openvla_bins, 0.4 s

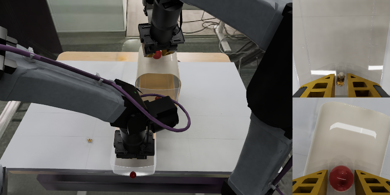R 30 -125 569, -8 33 94, 98 -15 13, 27. L -31 160 585, -1 56 83, 100 2 -1, 9. Camera 559, 0 -68 -73

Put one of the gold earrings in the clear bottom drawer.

128 128 128 128 128 128 0 128 128 128 128 127 127 54
